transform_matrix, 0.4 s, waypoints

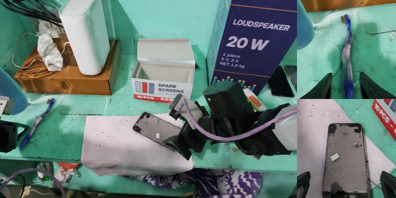R 209 -71 54, 38 64 -67, 86 -51 0, 90. L 218 369 52, 70 -16 -69, -20 -98 2, 35. Camera -76 3 532, 64 0 -77, 0 -100 0
right matrix: 0.345 0.860 0.377 0.209 0.574 -0.510 0.640 -0.071 0.743 -0.005 -0.669 0.054; gripper: 0.090
left matrix: 0.682 -0.198 0.704 0.218 -0.123 -0.980 -0.157 0.369 0.721 0.020 -0.693 0.052; gripper: 0.035

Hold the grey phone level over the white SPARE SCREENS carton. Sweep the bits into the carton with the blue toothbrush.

right matrix: 0.352 0.868 0.351 0.206 0.604 -0.497 0.623 -0.074 0.715 -0.007 -0.699 0.017
left matrix: 0.683 -0.187 0.706 0.213 -0.124 -0.982 -0.140 0.367 0.720 0.008 -0.694 0.008; gripper: 0.034
